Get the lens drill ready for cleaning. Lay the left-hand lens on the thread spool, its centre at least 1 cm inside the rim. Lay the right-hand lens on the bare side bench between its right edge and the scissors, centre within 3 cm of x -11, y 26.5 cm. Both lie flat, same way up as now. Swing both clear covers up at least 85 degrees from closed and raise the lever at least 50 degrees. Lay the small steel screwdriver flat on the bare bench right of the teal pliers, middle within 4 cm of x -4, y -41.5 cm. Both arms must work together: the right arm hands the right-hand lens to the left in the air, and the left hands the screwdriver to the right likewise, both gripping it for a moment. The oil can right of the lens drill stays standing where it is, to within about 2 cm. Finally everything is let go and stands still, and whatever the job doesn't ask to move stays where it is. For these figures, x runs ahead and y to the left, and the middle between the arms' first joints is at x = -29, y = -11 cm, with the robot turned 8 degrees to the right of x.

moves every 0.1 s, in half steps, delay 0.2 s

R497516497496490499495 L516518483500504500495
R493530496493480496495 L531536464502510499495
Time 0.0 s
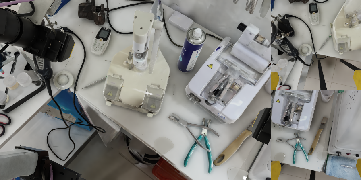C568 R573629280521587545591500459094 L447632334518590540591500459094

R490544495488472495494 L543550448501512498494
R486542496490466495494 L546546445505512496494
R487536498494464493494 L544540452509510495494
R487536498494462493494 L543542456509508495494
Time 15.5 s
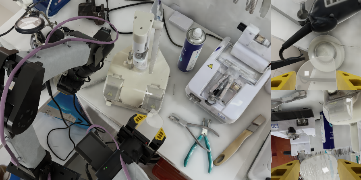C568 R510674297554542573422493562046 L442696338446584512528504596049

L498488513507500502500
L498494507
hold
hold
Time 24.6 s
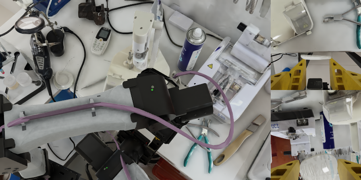C568 R510674296554542573422493562046 L510660295508597524578509438066

L503514503
L504528505
L504534507
L500538506
L500534506
L500534506
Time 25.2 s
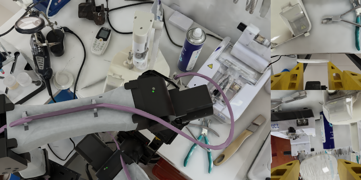C568 R510674296554542573422493562046 L511663295509597524578508437066

L498534507
L498528507
L496530507
L494532508
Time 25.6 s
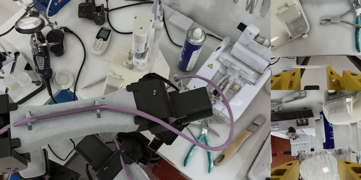C568 R510674296554542573422493562046 L512665296510597524577507437066

L492534509
L492528509
L492522507
L491520505
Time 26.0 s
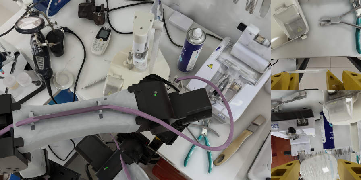C568 R510674296554542573422493562046 L513667296511596524577507437066

L489520505
L491516505
L495510504
L498504501
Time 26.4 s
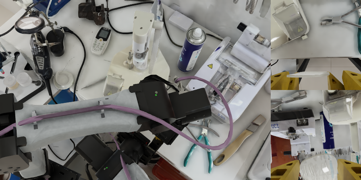C568 R510674296554542573422493562046 L512669296509597524577508437066

hold
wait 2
L498500501500500500495
L498500499500500500495
L500500500500500500494
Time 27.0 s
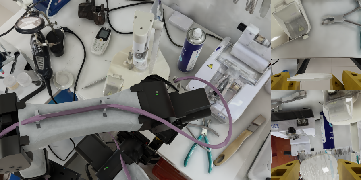C568 R510674296554542573422493562046 L512670297508597524577509437064

L500498500499500498494
L500496500499500498494
L500496500501500498494
L500496500501500498494
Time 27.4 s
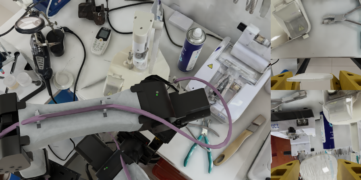C568 R510674296554542573422493562046 L512670297508597523577509437057

L500496500501500498494
L502496499501500498494
L502494499501500498494
L504494499499500498494
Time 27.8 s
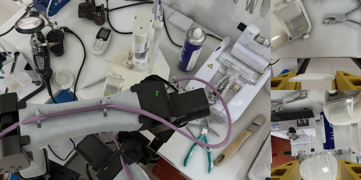C568 R510674296554543572422493562046 L511670297507597524577509437049

L504494499499500498495
L502494499499500498495
L502494499499500498507
L502494499
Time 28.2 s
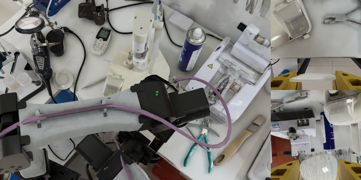C568 R510674296554543572422493562046 L511670297507597524577509437047

L502494499
L502496499
L502496499
L502496499
L502496499
L502496499
L502496499
L502496499
L502496499
L502496499
L502496499
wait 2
